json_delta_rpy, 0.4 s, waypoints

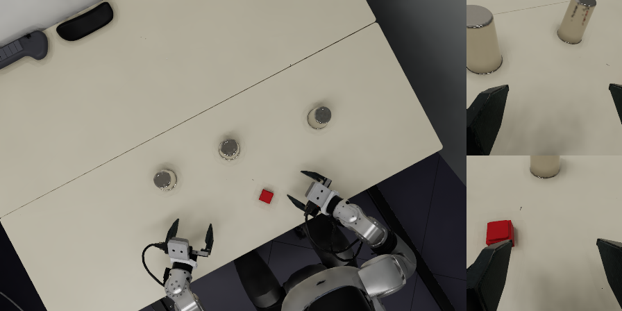R 242 -97 76, 76 42 -50, 49 -87 0, 65. L 286 181 97, 66 -62 -42, -59 -78 22, 82. Camera 330 39 1485, 4 -2 -100, -50 -87 0

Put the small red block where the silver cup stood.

{"right": {"position": {"x": -26.3, "y": 52.7, "z": -5.2}, "rotation": {"roll": -1.0, "pitch": 2.0, "yaw": 7.8}, "grip": 0.78}}
